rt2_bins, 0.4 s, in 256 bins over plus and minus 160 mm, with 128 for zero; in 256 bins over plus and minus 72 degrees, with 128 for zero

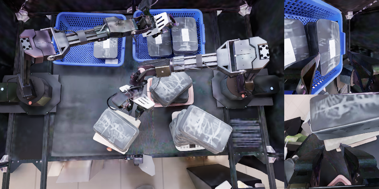R -135 15 152, -67 22 -71, 62 70 -37, 30. L 250 -159 162, 33 -75 -57, -2 -61 79, 59. Camera -208 -14 952, 20 -1 -98, -3 -100 1

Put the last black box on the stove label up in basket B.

0 128 128 128 128 128 128 127 128 128 129 128 128 128 0
